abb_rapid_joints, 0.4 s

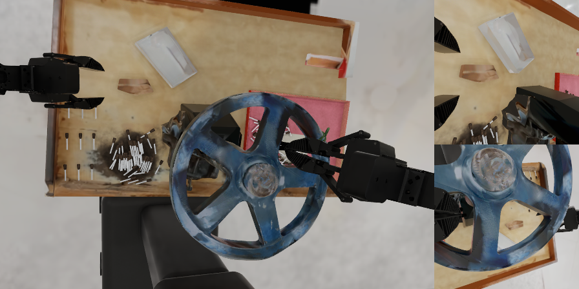R joints -141 -45 99 -111 -91 72 42, 383 -83 398, 9 42 -90, 98 -21 0, 0. L joints -77 62 -92 -81 42 1 -62, 486 227 89, 0 -71 -71, -100 0 -1, 55. Camera 460 204 905, -12 -29 -95, 3 -96 29
T_ROB_R: MoveAbsJ [-140.9,-45.5,98.8,-111.1,-91.1,72.2,42.2], vmax, fine, tool0;
T_ROB_R: g_MoveTo 0.0;
T_ROB_L: MoveAbsJ [-76.8,61.9,-91.8,-81.3,41.5,0.5,-62.3], vmax, fine, tool0;
T_ROB_L: g_MoveTo 54.7;

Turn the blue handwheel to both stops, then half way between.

T_ROB_R: MoveAbsJ [-145.0,-47.7,101.8,-114.4,-94.7,71.4,41.0], vmax, fine, tool0;
T_ROB_L: g_MoveTo 55.5;
